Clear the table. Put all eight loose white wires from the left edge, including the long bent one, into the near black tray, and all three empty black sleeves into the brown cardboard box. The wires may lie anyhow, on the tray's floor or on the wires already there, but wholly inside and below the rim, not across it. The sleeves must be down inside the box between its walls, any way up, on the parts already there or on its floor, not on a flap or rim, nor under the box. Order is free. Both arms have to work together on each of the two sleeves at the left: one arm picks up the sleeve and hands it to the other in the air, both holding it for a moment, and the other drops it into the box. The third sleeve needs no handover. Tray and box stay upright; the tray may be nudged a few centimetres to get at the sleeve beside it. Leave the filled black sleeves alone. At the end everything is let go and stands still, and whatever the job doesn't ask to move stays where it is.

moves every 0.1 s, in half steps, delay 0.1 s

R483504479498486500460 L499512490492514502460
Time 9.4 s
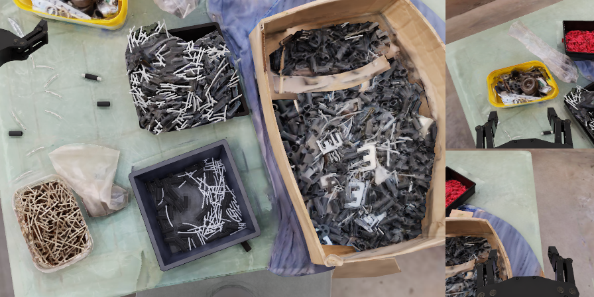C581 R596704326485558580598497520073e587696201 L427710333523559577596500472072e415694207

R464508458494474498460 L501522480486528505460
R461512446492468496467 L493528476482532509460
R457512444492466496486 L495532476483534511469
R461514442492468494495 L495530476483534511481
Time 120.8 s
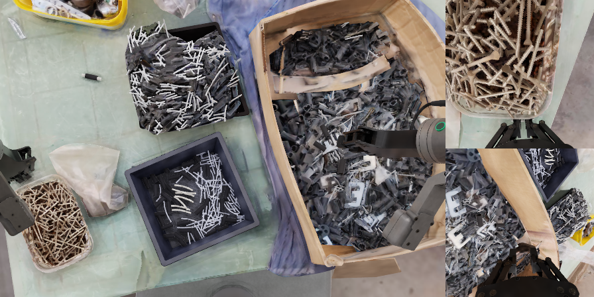C581 R545722286444582513420442518019e632637224 L413765280508598485413500450006e383640239

L489478519
L491456514
L497460514506484502500
L499476512512470505500
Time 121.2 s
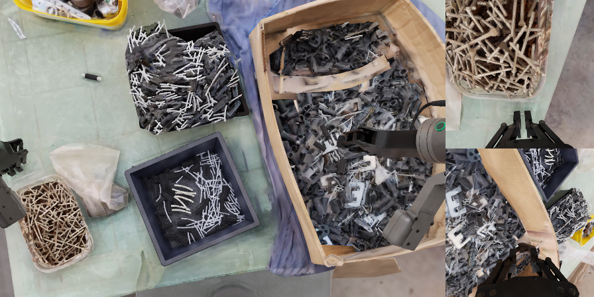C581 R545722286444582513420442518019e632637224 L412759283508599487416500446006e382638237

L496486506512464509500
L498486504512464509500
L500484504513466511500
L498486500511466511500
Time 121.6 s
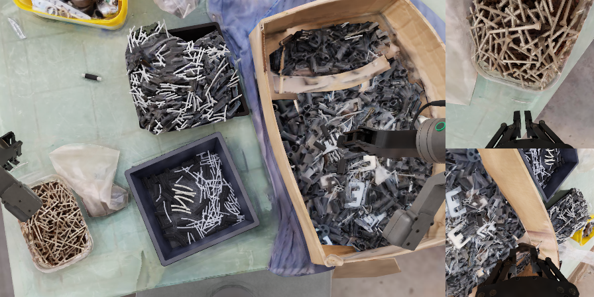C581 R545722286444582513420442518019e632637224 L410757284502600498433500426006e380637233

L502492500504434506500
L502496498500402502500
L498498500500394502500
L502500502500394500500e500518494
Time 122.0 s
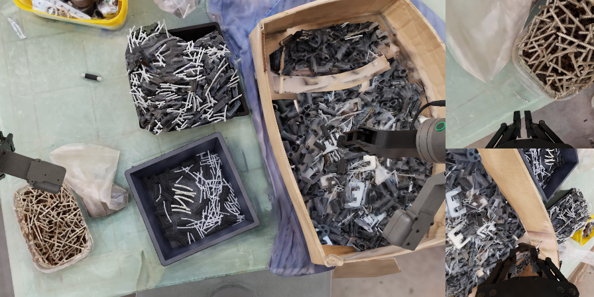C581 R545722286444582513420442518019e632637224 L410756284500600500489500401006e380637231

L500500502500394500500e500520494
L500500500500392500500
L496500498500440502500
L494500502500486502500
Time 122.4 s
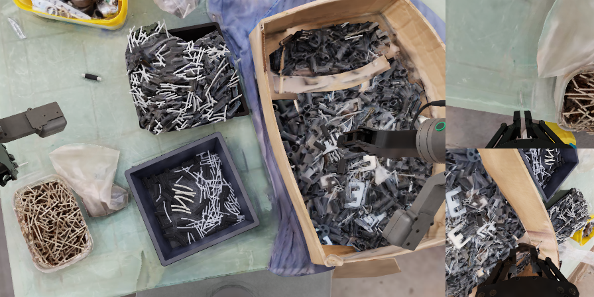C581 R545722286444582513420442518019e632637224 L411755284500600500552500415006e380639230

hold
hold
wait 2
L504528498
L506556494500502500500
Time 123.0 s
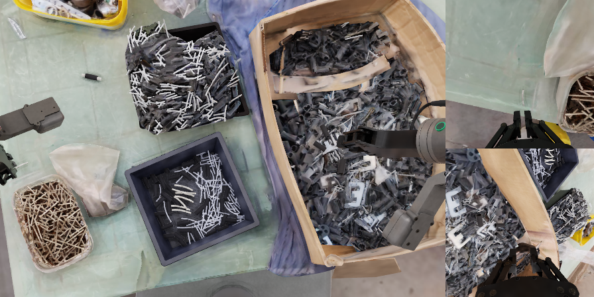C581 R545722286444582513420442518019e632637224 L411757285501600500553500415006e380641231

L503552490
L500534492
L498518500
L498512498
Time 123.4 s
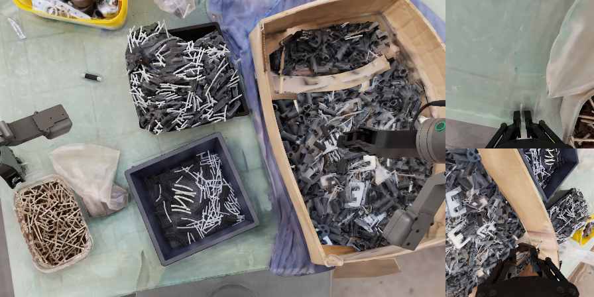C581 R545722286444582513420442518019e632637224 L411765284500600500552500414006e382644234

L498506498500500500494
L498504498500502500494
hold
hold
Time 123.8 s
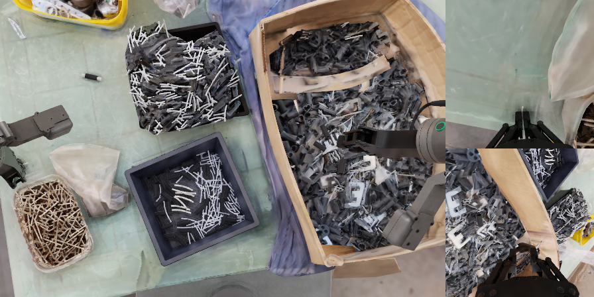C581 R545722286444582513420442518019e632637224 L411765284501600500551500414002e382644234

hold
L500486498
L500472498
L498436502
L498408504
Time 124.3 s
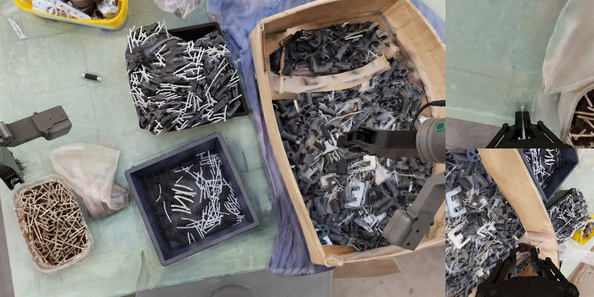C581 R545722286444582513420442518019e632637224 L411760282500600499551499414002e381642232

L500434508
L502476508
hold
hold
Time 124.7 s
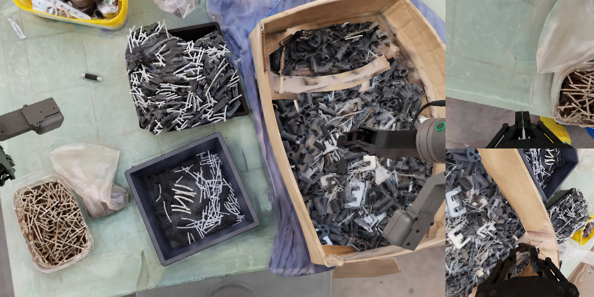C581 R545722286444582513420442518019e632637224 L411752284501600500551500414002e379638229

hold
L508478506
L521458511
L541464526502504500499
L554480531504510498499
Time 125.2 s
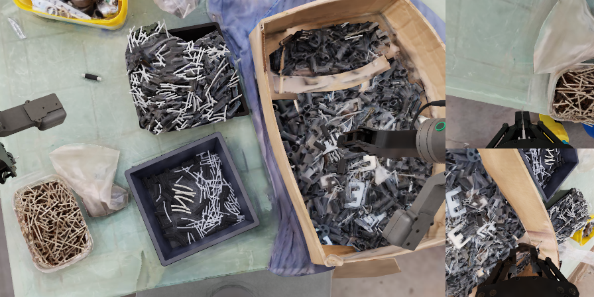C581 R545722286444582513420442518019e632637224 L415746285500600499551500414002e380638230

L566492533504514496499
L564496533502514496499
L564498535502514496499
L560498535502514496499
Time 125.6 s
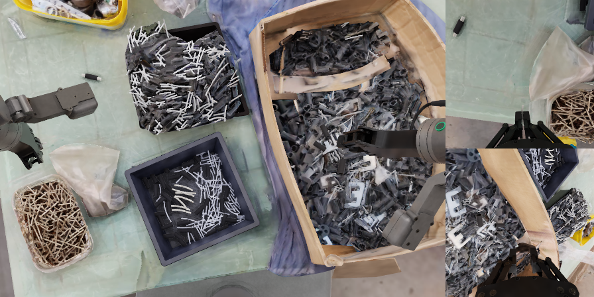C581 R545722286444582513420442518019e632637224 L428745292503600501542500409002e382641237

L562500529502514496499
L565500525504514496499
L567500515502514496499
L567498509502514496499
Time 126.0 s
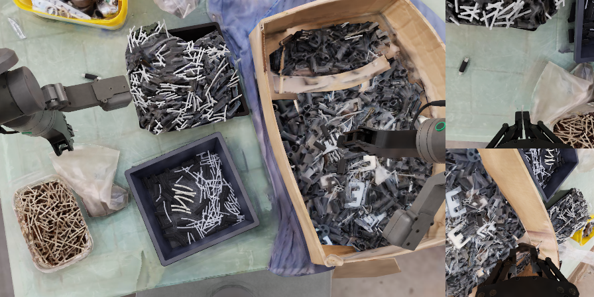C581 R545722286444582513420442518019e632637224 L441746296506600502533499406002e386644245

L568498497502516496499
L568500491502516496499
L569500482502514496499
L567500479502514496499
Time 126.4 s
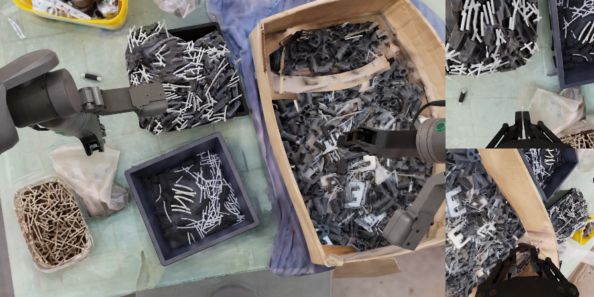C581 R545722286444582513420442518019e632637224 L454745295509600502523500403002e390647251

L567500471500516496499
L562500467500516496499
L560502461502516494499
L556502455502514494499
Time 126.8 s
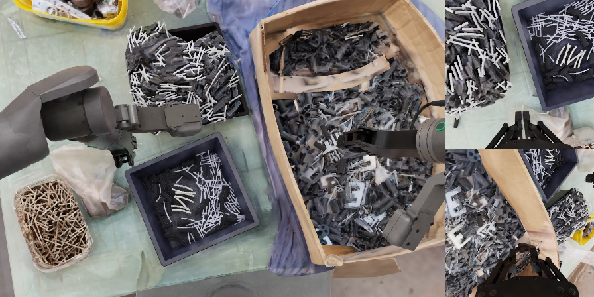C581 R545722286444582513420442518019e632637224 L466745289512599502513500401002e394651254

L556502453500514496499
L556500453500514496499
L554512457500516496499
L552522459500516494499
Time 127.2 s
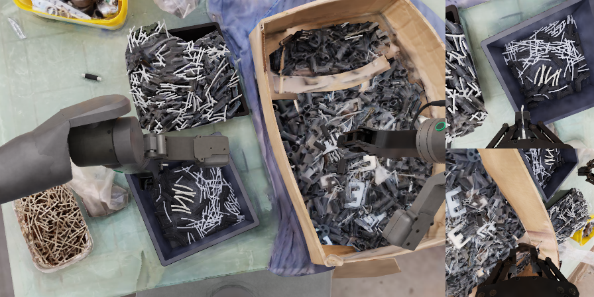C581 R545722286444582513420442518019e632637224 L477746280515599501503500400002e397655256

L541542470498514496499
L529558479498510496499e527520517
L516562491
L508558496
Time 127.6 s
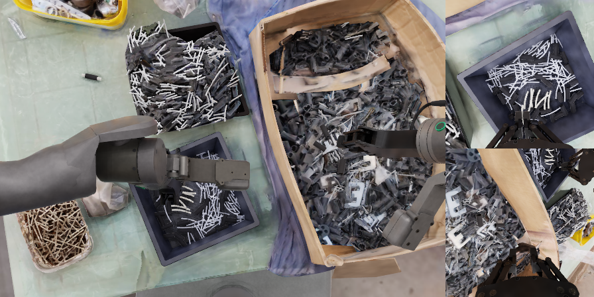C581 R545722286444582513420442518019e632637224 L484755276518598499496500400002e401659259

L504534500500500502514
L502514496500500502509
L500502500500500500506
hold
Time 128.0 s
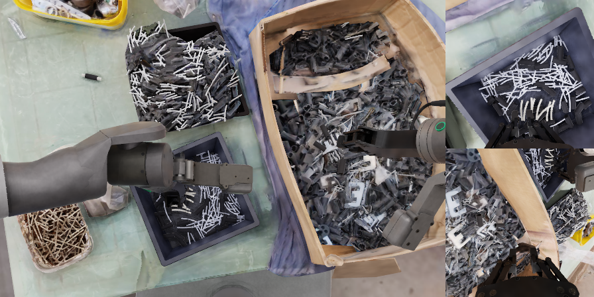C581 R545722286444582513420442518019e632637224 L484760276517598499496500400011e404661260

hold
hold
L496484502
L492466500
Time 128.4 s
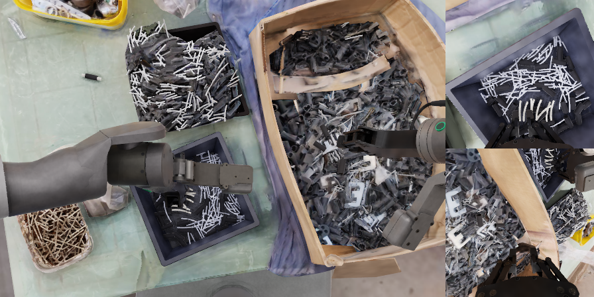C581 R545722286444582513420442518019e632637224 L484759276517599499496499400011e403660259

L492444500
L492432500
L490416505502500500519
L486404503502500500519
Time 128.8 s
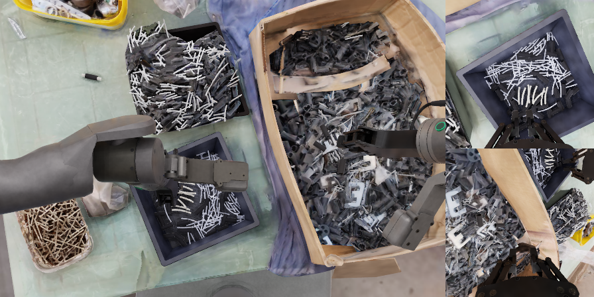C581 R545722286444582513420442518019e632637224 L481746275517599498496499400017e399654259

L486402505502502498513
L486408505
L492446504
L500480504e498480504
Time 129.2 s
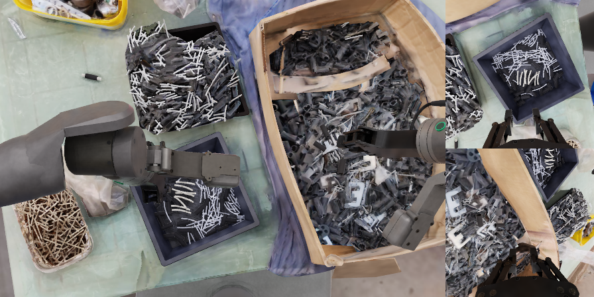C581 R545722286444582513420442518019e632637224 L479730276517598499495500400029e395646258

Le502490506
hold
hold
hold
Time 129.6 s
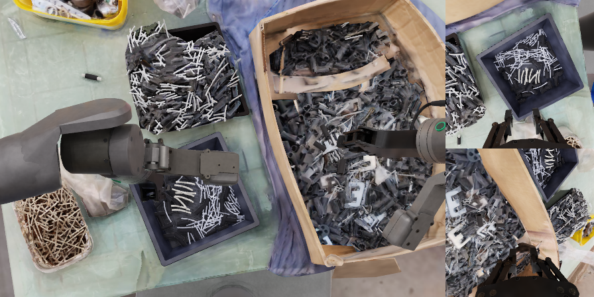C581 R545722286444582513420442518019e632637224 L479730276517599499495500400029e394644258

hold
hold
hold
hold
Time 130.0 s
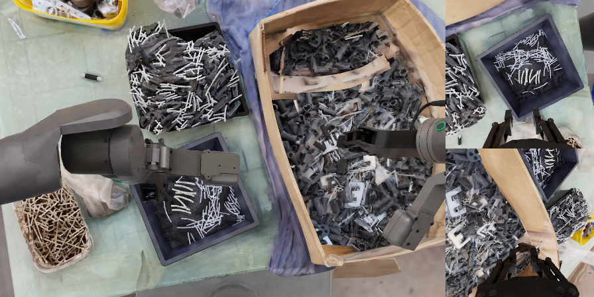C581 R545722286444582513420442518019e632637224 L479730276517598499495500400029e394644258

hold
hold
hold
hold
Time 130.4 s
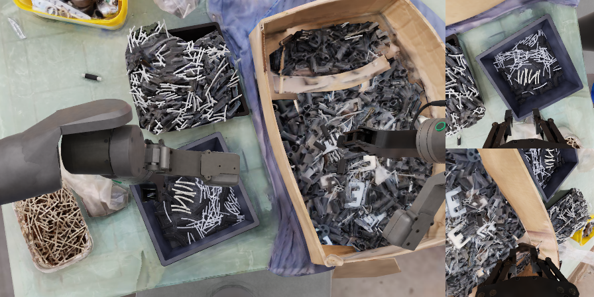C581 R545722286444582513420442518019e632637224 L479730276517598499495500400029e394644258

hold
hold
hold
hold
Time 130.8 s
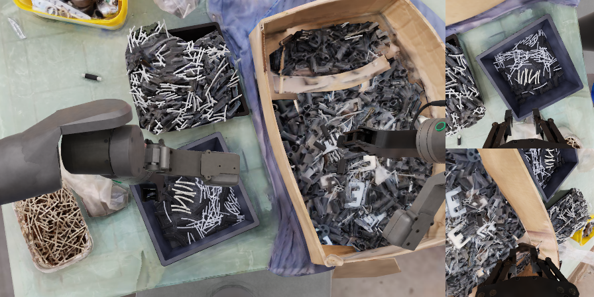C581 R545722286444582513420442518019e632637224 L479730276517598499495500400029e394644258

done
